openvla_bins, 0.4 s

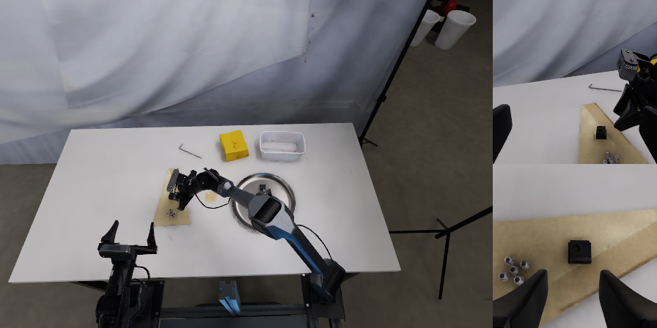R -266 118 1058, -62 30 72, 20 -83 52, 41. L -348 193 830, -1 -80 60, 99 9 13, 100. Camera 1026, 0 -53 -85

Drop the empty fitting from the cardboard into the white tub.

126 128 129 128 127 128 104 128 128 128 128 128 128 255
